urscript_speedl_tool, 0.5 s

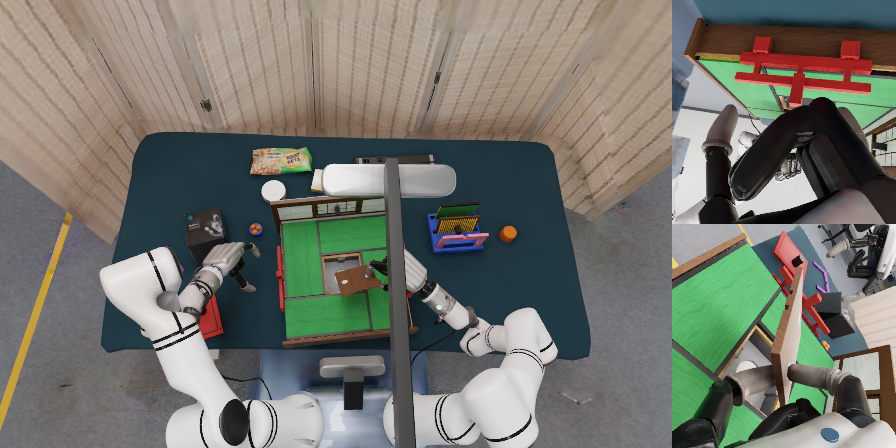R 96 1065 318, -86 50 4, -40 -73 56, 5, tips 15 97 110, 5 110 146, -8 77 94, -25 82 77, -43 75 77. L -200 1076 332, 76 64 -13, 3 17 99, 86, tips 27 77 137, 42 151 144, 34 76 79, 51 74 70, 61 80 51. Camera 1238, 1 92 40, 100 -1 0

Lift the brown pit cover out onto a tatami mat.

speedl(in_tool([0.035, -0.046, -0.037, -0.20, 0.48, 0.92]), a=5) # right
rq_move(255) # right
set_thumb([0.000, 0.000, 0.000]) # right
set_index([0.000, 0.000, 0.000]) # right
set_middle([0.000, 0.000, 0.000]) # right
set_ring([0.000, 0.000, 0.000]) # right
set_little([0.000, 0.000, 0.000]) # right
speedl(in_tool([0.000, 0.000, 0.000, 0.00, 0.00, 0.00]), a=5) # left
rq_move(20) # left
set_thumb([0.000, 0.000, 0.000]) # left
set_index([0.000, 0.000, 0.000]) # left
set_middle([0.000, 0.000, 0.000]) # left
set_ring([0.000, 0.000, 0.000]) # left
set_little([0.000, 0.000, 0.000]) # left
